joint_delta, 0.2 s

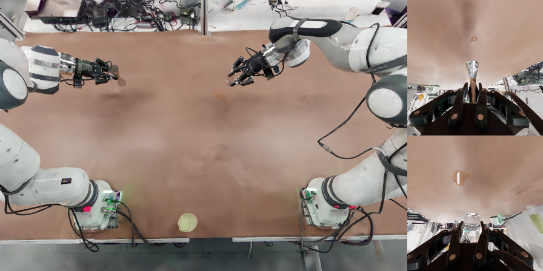R joints 13 19 12 -115 65 122 55, 490 -106 213, -22 80 -56, -96 -27 0, 44. L joints 4 17 8 -123 -68 114 -40, 560 457 168, 14 -80 -58, 99 15 3, 29. Camera -84 22 1047, 34 0 -94, -1 -100 0

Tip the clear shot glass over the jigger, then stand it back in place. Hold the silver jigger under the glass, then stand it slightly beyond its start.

R478513482480485478451461 L560572536605557406511471
